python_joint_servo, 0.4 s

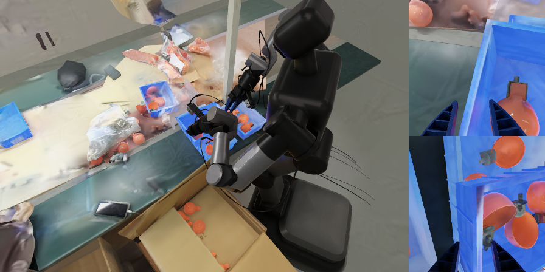R joints -51 -78 76 -138 142 -42 34, 293 -111 169, 29 45 -85, 47 70 53, 31. L joints -34 40 -50 -123 -171 -82 -137, 425 92 172, 66 -11 -74, -31 -94 -13, 31. Camera 49 744 1148, 24 -54 -81, -91 -41 0
right.servo_j([-0.893, -1.364, 1.319, -2.404, 2.474, -0.735, 0.585])
right.gripper.move(0.031)
left.servo_j([-0.600, 0.693, -0.865, -2.139, -2.982, -1.438, -2.396])
left.gripper.move(0.031)

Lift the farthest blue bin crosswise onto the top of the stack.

right.servo_j([-0.933, -1.422, 1.298, -2.460, 2.415, -0.747, 0.582])
right.gripper.move(0.032)
left.servo_j([-0.663, 0.723, -0.859, -2.186, -2.926, -1.505, -2.418])
left.gripper.move(0.032)
